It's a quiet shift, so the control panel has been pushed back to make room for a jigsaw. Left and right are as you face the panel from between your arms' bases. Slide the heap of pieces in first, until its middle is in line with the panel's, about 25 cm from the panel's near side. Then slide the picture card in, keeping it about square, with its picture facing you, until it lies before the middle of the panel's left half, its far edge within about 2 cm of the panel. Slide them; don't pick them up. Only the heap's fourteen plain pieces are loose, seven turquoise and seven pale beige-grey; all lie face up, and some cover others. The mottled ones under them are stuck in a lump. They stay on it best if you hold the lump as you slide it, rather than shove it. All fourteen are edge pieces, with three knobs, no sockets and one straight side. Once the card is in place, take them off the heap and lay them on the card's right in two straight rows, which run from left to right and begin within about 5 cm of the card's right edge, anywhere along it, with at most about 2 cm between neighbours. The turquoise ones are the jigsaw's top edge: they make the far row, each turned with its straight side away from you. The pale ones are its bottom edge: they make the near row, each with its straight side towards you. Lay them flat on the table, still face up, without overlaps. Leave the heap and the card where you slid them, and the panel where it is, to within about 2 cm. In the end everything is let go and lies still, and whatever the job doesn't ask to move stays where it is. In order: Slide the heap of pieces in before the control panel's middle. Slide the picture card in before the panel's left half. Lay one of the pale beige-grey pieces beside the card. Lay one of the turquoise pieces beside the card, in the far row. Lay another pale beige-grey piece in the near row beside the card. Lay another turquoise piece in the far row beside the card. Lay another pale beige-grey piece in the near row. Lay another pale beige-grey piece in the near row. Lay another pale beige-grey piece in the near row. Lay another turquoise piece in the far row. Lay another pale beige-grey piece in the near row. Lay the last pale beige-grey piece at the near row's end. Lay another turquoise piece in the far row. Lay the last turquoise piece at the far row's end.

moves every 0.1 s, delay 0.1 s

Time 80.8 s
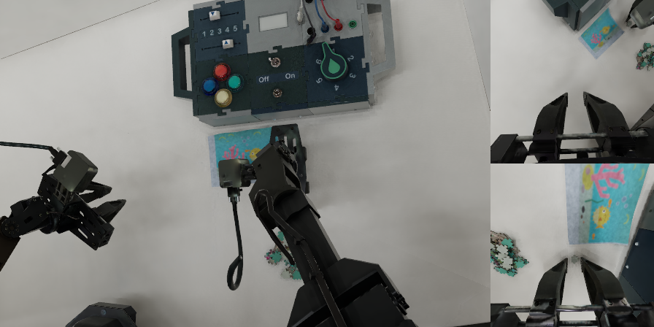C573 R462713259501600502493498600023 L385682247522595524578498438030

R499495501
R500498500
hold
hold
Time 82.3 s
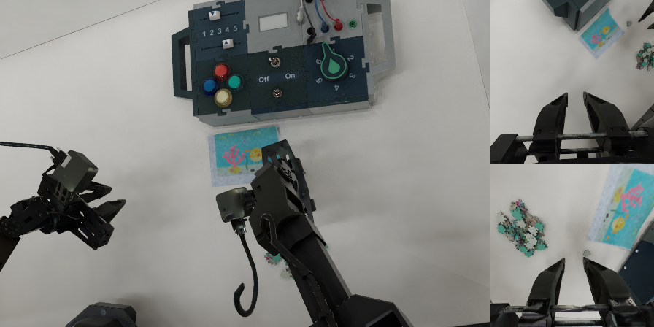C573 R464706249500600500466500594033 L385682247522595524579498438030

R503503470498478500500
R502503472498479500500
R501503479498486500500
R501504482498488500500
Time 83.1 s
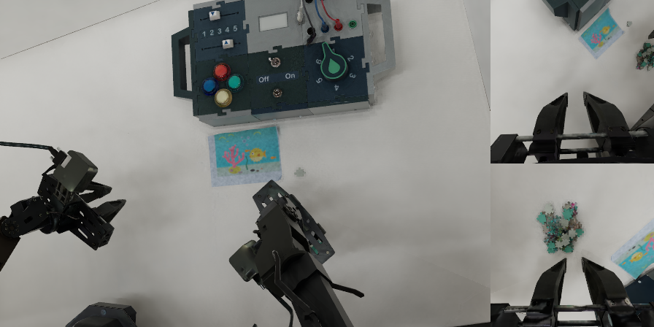C573 R465707235499600498431501572028 L385682247522595524579498438030

R500507491499495499500
R500509493499494499500
R501511493499494499500
R502513492498494499500
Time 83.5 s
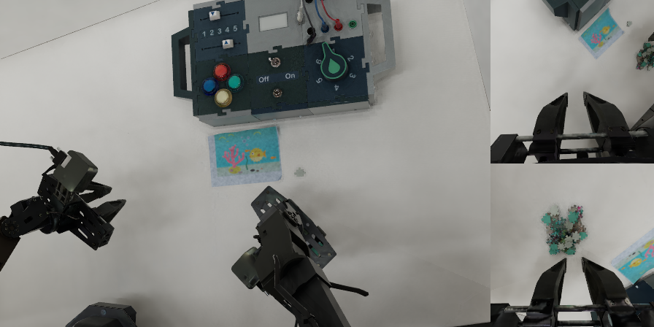C573 R465707234499600498428500569028 L385682247522595524579498438030

R501512492498495499500
R502511492498497498500
R501509493498498498500
R502509493498499498500
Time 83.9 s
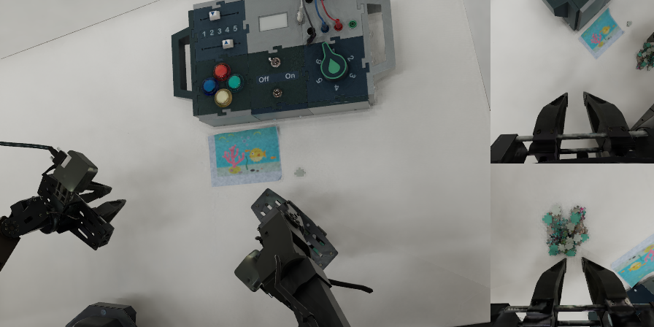C573 R465709234498600499425500566028 L385682247522595524579498438030

R502508494498499498500
R503508494498499498500
R501505496
R501503498
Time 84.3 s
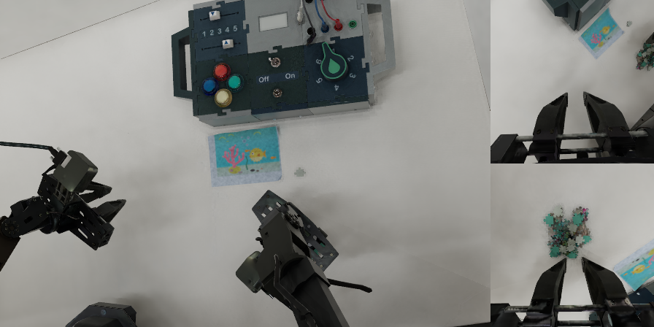C573 R465710233499600497425501566028 L385682247522595524579498438030

R501502498
hold
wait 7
R500501499498500500500
R500503496497500501500
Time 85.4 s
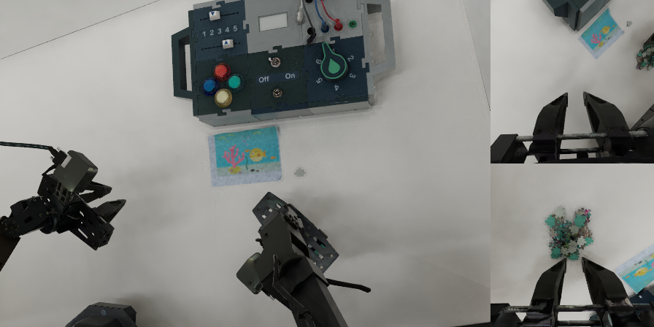C573 R465711232500600497424502565028 L385682247522595524579498438030

R500501497
hold
R501500502
R501500502
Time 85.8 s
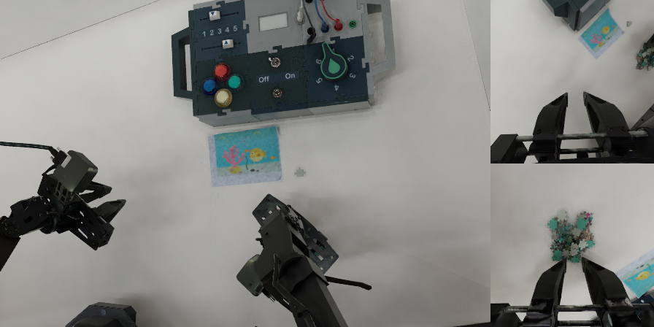C573 R465711231499600494424503565027 L385682247522595524579498438030

R501500502
R501500502
hold
hold
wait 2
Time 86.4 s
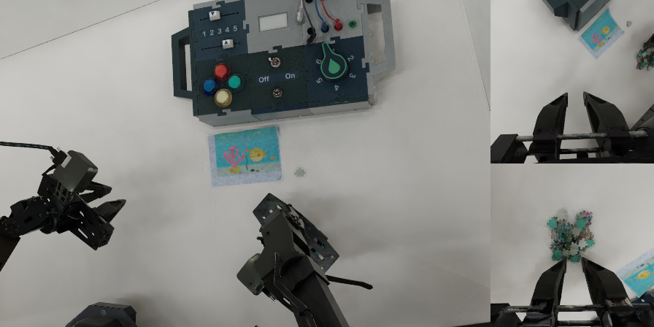C573 R465711231499600494424503565027 L385682247522595524579498438030

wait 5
R500502501
R501502503
R501503501
R500503501
R499502501
hold
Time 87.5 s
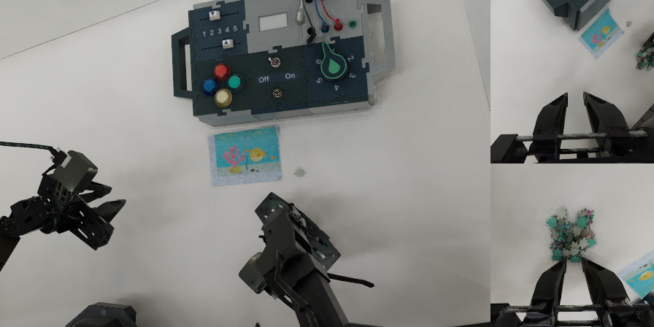C573 R466712231499600494424503565027 L385682247522595524579498438030

R499501501
hold
hold
hold
